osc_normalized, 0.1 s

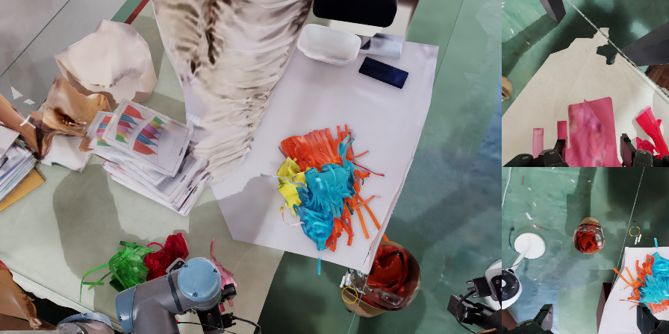R 373 -344 425, 50 -2 -87, 1 100 -1, 88. L 289 168 104, 5 6 -100, -57 82 2, 60. Camera 87 -8 1255, 45 14 -88, 30 -95 0

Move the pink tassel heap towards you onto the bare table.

[0.000, 0.000, 0.000, 0.000, 0.000, 0.000, -1.00, 0.041, -0.216, -0.024, -0.010, 0.044, -0.145, 0.54]
